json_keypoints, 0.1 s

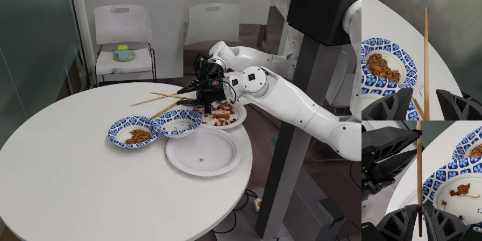R 364 -105 134, 60 75 -29, 45 -61 -65, 3. L 447 -71 170, 84 -42 -35, -11 -76 64, 24. Camera 643 754 687, -19 -79 -59, -97 23 0
{"right": {"points": [292.4, -195.1, 169.1, 358.7, -98.3, 141.3, 369.1, -112.5, 126.4]}, "left": {"points": [346.3, -21.3, 212.4, 444.3, -88.3, 184.1, 449.0, -54.7, 155.7]}}

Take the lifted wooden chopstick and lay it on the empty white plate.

{"right": {"points": [292.4, -195.2, 169.1, 359.5, -99.3, 140.4, 368.5, -111.6, 127.5]}, "left": {"points": [348.0, -22.2, 210.7, 447.1, -80.8, 175.5, 449.5, -65.7, 162.6]}}
